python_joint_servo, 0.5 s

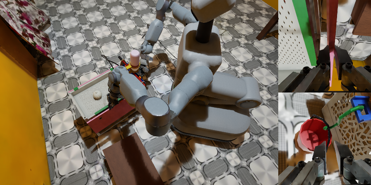R joints 14 39 -103 96 4 16 -3, 351 -84 179, 10 70 -71, 75 41 52, 15. L joints -57 -34 101 -112 12 13 74, 473 327 424, 28 29 -91, -73 69 0, 8. Camera 208 707 1366, 9 -49 -87, -98 -18 0
right.servo_j([0.239, 0.683, -1.804, 1.675, 0.064, 0.275, -0.052])
right.gripper.move(0.015)
left.servo_j([-0.996, -0.594, 1.770, -1.958, 0.205, 0.233, 1.288])
left.gripper.move(0.008)

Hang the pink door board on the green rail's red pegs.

right.gripper.move(0.016)
left.servo_j([-1.034, -0.655, 1.829, -1.935, 0.150, 0.248, 1.239])
left.gripper.move(0.000)
